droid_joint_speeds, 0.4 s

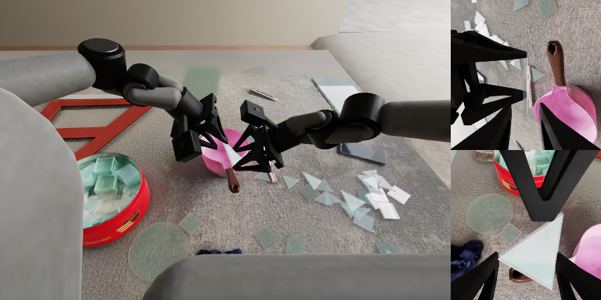R joints -61 57 -76 -119 44 10 -32, 401 28 229, 0 81 -58, 100 0 1, 53. L joints -55 66 -53 -116 -26 -51 -42, 410 70 270, 1 -58 -82, -1 82 -58, 26. Torso joints 667. Base. Camera 62 59 603, 70 -1 -72, -1 -100 0

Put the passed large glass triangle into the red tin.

[0.00, 0.00, 0.00, 0.00, 0.00, 0.00, 0.00, 0.47, 0.14, -0.12, -0.04, -0.03, -0.19, 0.14, 0.03, 0.70, 0.000, 0.000, 0.000, 0.000]
